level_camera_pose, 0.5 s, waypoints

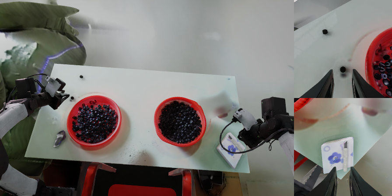R 391 752 191, -9 99 13, 82 0 58, 22. L -389 823 413, 42 69 59, 79 5 -61, 31. Camera 909, 1 90 43, 100 -1 0
R598688298491599513582500558022 L403706353542569559579505439031

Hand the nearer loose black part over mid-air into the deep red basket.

R598688298491599512581501558022 L402716352544572554578499438031
